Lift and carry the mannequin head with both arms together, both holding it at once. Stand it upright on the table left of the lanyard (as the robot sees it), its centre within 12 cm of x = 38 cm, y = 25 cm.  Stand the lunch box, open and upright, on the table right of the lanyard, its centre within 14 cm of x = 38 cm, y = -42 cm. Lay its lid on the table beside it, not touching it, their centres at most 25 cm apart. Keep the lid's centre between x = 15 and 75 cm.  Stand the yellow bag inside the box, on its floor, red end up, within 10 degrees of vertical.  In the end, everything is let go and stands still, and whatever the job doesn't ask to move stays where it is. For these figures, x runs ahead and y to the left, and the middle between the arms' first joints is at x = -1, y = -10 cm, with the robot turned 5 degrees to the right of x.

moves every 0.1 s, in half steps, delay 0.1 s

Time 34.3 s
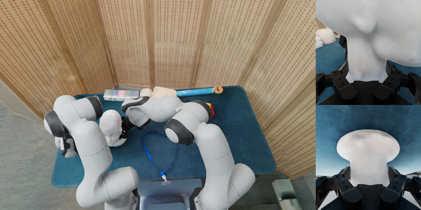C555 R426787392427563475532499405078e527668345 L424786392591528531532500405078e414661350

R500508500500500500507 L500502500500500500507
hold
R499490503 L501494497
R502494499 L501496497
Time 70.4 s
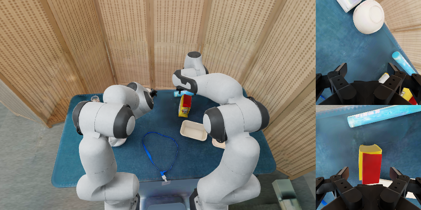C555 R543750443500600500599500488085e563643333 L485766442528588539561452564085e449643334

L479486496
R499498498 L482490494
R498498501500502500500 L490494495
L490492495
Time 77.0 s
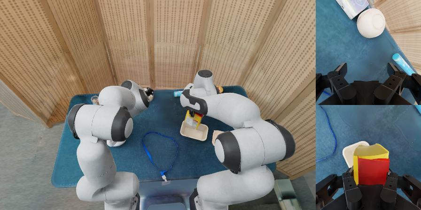C555 R553751408501600499558500581054e566633304 L479762441528588538561453563085e448641330

R509492476501474502490
R507492481501478502490
R504492495501488502490
R501492494501492502490
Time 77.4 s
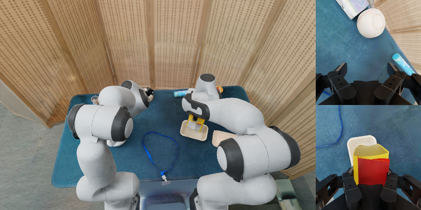C555 R555751402501600499543501590054e566633298 L479762441528588538561453563085e448641330

R501492494503488501490
R504490491503488501490
R505490490503488501490
R504492491501486502490
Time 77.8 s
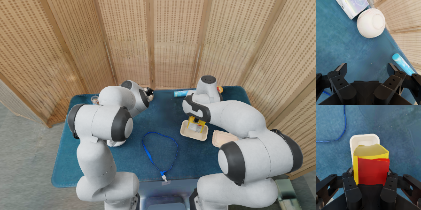C555 R556751400501600500536500593054e567632295 L479762441528588538561453563085e448641330

R503492493501490502490
R500492500
R499490506
R499492506
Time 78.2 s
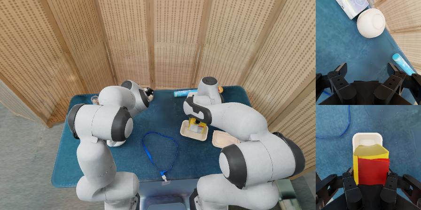C555 R556751398501600500530500595054e567632293 L479762441528588538561453563085e448641330

R500492507
R500492507
R499494506
hold
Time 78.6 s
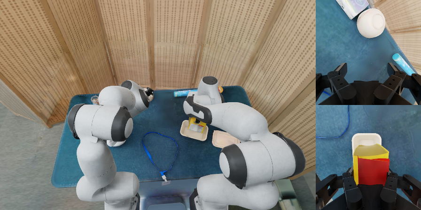C555 R556750399500600500530500595054e567632294 L479762441528588538561453563085e448641330

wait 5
R499524498
R498548497
R499544498
R498536501
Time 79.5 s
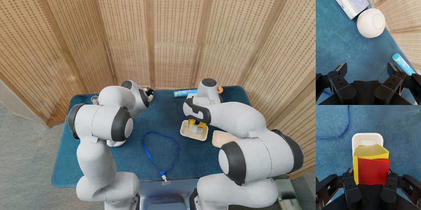C555 R556756398500600500530500595054e567632296 L479762441528588538561453563085e448641330

R498526501
R496536498
R499530498
R500518500
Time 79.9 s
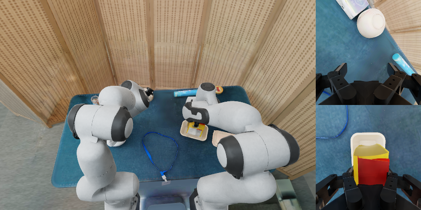C555 R555762398500600500530500595054e567633301 L479762441528588538561453563085e448641330

R501516502
R501520502
R501514502
R501510502
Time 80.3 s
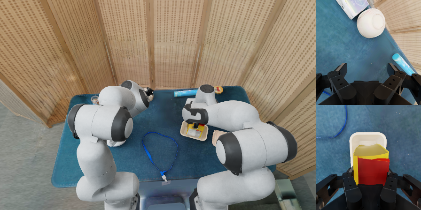C555 R555765398500600500530500595054e566633303 L479762441528588538561453563085e448641330

R500512500
R500518500
R501516502
R501508502502500499531
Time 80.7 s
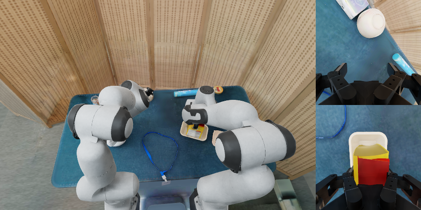C555 R555767398500600500530500595054e566633305 L479762441528588538561453563085e448641330

R501502502502500499531
R500502500500500500531
R502504499500500500524
R502504499500500500515
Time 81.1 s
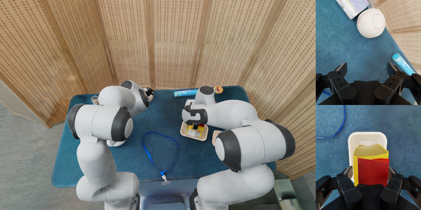C555 R555768398500600500530500595074e566633305 L479762441528588538561453563085e448641330

R500502500500500500507
hold
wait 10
R500472500
R500444500
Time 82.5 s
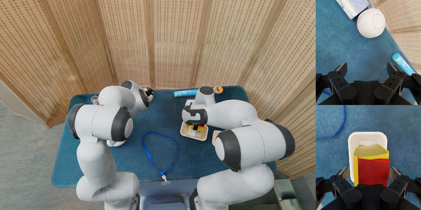C555 R555768398500600500530500595085e566633304 L479762441528588538561453563085e448641330

R501408497
R501396494
R500410496
R500426496
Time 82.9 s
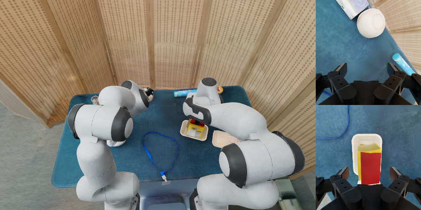C555 R555750398500600501530499595085e567632294 L479762441528588538561453563085e448641330

R500466496
R500490496
R500506496
hold
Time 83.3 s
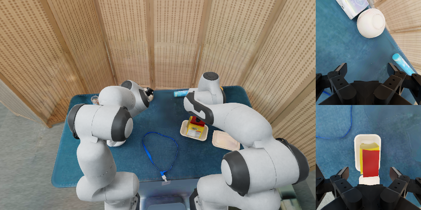C555 R556743398500600500530500595085e567632289 L479762441528588538561453563085e448641330

hold
hold
hold
hold
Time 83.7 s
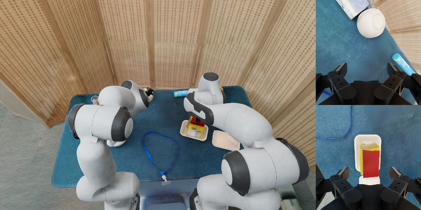C555 R555743398500600500530500595085e568632289 L479762441528588538561453563085e448641330

hold
hold
hold
hold
